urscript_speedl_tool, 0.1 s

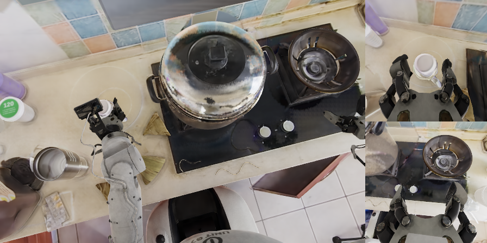R 465 654 201, -27 57 78, 95 0 32, 104. L -264 740 226, -43 42 80, 88 0 47, 79. Camera 863, 0 97 23, 100 0 0

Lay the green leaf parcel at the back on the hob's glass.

speedl(in_tool([0.000, 0.000, 0.000, 0.00, 0.00, 0.00]), a=5) # right
rq_move(34) # right
speedl(in_tool([0.059, -0.001, -0.026, 0.00, 0.00, 0.00]), a=5) # left
rq_move(84) # left
